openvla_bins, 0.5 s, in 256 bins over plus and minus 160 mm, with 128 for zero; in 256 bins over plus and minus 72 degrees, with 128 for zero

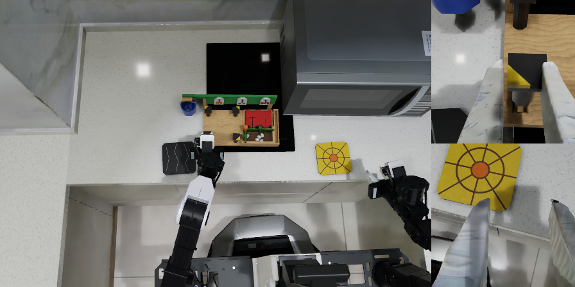R 481 86 1195, -18 -55 82, 97 -22 7, 40. L -27 -22 1321, 0 -78 63, 100 2 2, 24. Camera 1336, 0 -28 -96

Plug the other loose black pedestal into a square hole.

128 128 128 128 128 128 103 128 131 138 128 128 128 0
